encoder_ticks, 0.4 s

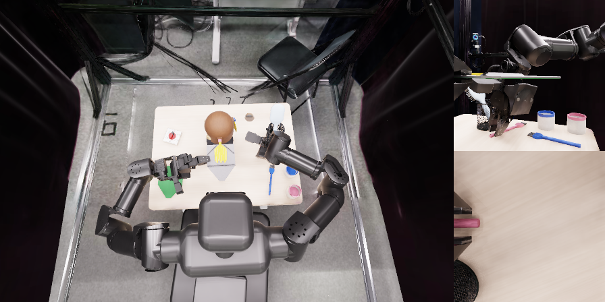R joints -59 -49 78 -108 -28 73 25, 487 -233 19, 30 3 -95, 89 -37 27, 23. L joints -8 49 -22 -104 -39 -54 -3, 367 66 200, 19 -98 0, 0 0 -100, 2. Camera 25 1 1270, 33 -2 -94, -4 -100 1
1372,1490,2934,814,1724,2876,2338,23,1962,2611,1795,863,1606,1431,2009,2

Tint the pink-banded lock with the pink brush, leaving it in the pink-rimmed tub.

1369,1489,2936,815,1725,2872,2343,13,1962,2611,1795,863,1606,1431,2009,0
